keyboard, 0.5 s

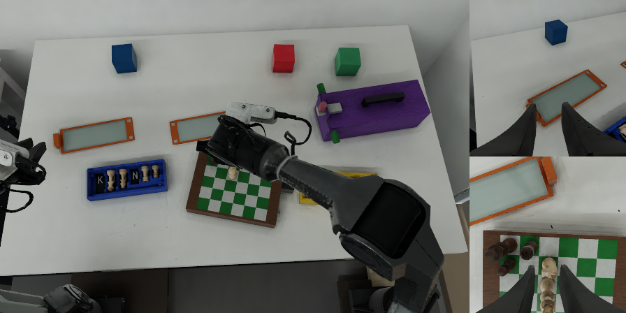R -3 771 308, 4 96 27, 99 1 -17, 22. L -414 737 314, 30 49 82, 94 0 -35, 23. Camera 853, 0 93 37, 100 0 0

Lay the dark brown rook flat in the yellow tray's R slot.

R> r9 w2 k4 q17 j2 x1
